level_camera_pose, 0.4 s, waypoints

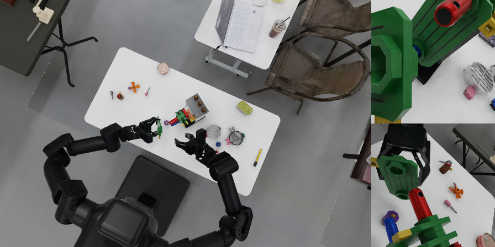R -25 1146 32, -66 58 47, 75 53 40, 70. L -160 1261 108, 73 63 27, -8 47 -88, 76. Camera 1383, 0 100 10, 100 0 0
R494786258434558547575553540070 L460815277573563527492547412076

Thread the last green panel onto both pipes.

L463813275576557533517531407065
